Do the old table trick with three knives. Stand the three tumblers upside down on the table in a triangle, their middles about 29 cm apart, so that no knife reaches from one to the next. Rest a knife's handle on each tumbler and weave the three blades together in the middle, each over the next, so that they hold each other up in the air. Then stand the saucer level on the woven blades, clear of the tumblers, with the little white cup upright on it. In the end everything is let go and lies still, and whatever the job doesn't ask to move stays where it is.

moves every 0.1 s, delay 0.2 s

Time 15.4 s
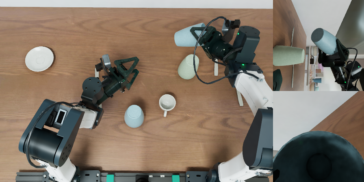C570 R552675365442536574551586498076 L502682339575500566499400501092

R468516478493494520500
R467520477490494520500
R470521478491494520500
R470526479490494519500
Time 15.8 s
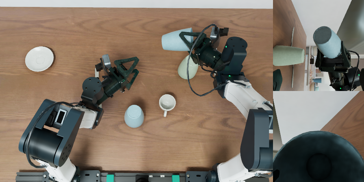C570 R540673360432519571531595505076 L502682339575500566499400501092

R474535481486494517500
R480539485485495514500
R484537487486496511500
R487533489488497509500
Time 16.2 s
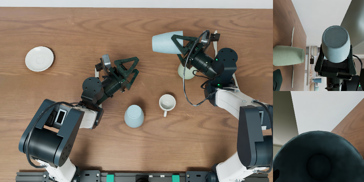C570 R531672356426505567514599508076 L502682339575500566499400501092

R490532490489498507500
R493532491489499505500
R493532492490499505500
R493530493491499505500
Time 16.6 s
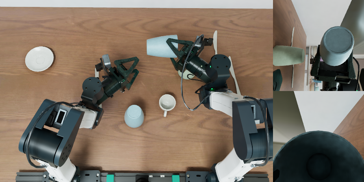C570 R527673353424501565505600505076 L502682339575500566499400501092

R493532493491499504500
R496532494490500503500
R499530496491500501500
R501528497492501500500
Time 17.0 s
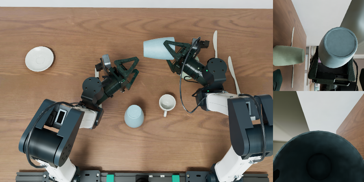C570 R525674352423497563501600505076 L502682339575500566499400501092

R502527497493501500500
R502527497493501500500
R501528497493500499500
R501523498494500499500
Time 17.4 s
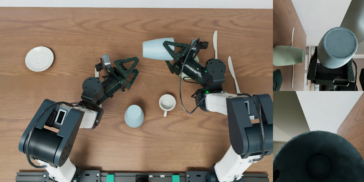C570 R525675352423497563499600504076 L502682339575500566499400501092

R501511498497500500500
R501504499
hold
hold
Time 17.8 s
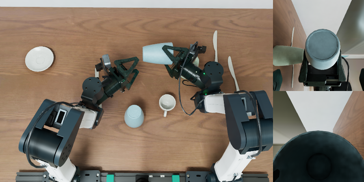C570 R525681351423501564500600498076 L502682339575500566499400501092

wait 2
L505499504
L509498507
L516497515
L518498520
L516499520
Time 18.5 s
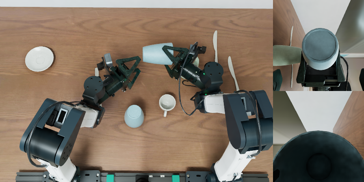C570 R525681351423501564499600498076 L504681340577499564499400500092

L513499518
L510500516
L508501514
L506501512
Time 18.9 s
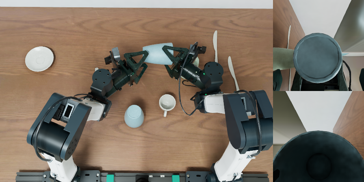C570 R525681351423501564499600498076 L510680345577499563499400500092

L505501510
L505501509
L505501510
L505502510
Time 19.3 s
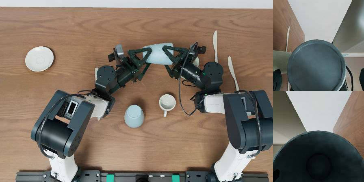C570 R525681351423501564499600498076 L513680348577499564499400500092

L504501509
L502502506
L500502505
L499502505
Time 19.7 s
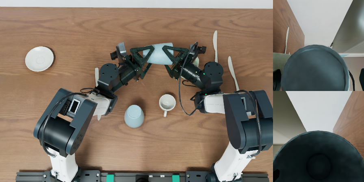C570 R525681351423501564499600498076 L515680349577499564499400500092

L499501504
L499501504499498501494
L499501503499499501494
L499500502500499501488
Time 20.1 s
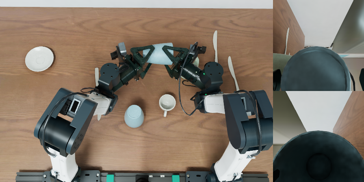C570 R525681351423501564499600498076 L515680350577500564499400501090

L500498501501500500488
L499499501500500500488
L500499501500500500488
L500500500500500500488
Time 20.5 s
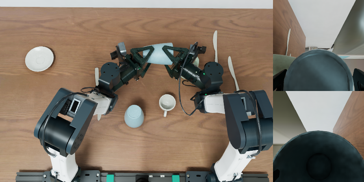C570 R525681351423501564499600498076 L515681350576501565500400502074

L500499500501500500488
L500499500501500500488
L500499500500500500488
L500499500501500500494
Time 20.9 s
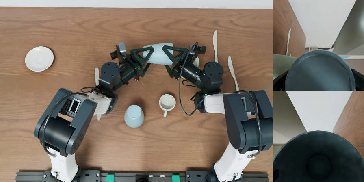C570 R525681351423501564499600498076 L515681350576501565500400502065

L500499500501500500494
L500499500500500500494
L500499500500500500504
hold
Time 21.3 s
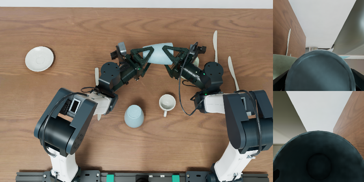C570 R525681351423501564499600498076 L515681350576501565500400502065

hold
R500500500500500499516
R500500500500500499516
R500500500500500499510
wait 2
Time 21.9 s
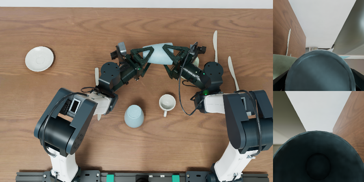C570 R525681351423502564499600497091 L515681350576501565500400502065

R500498500
R500498500
R500497500
R504497496
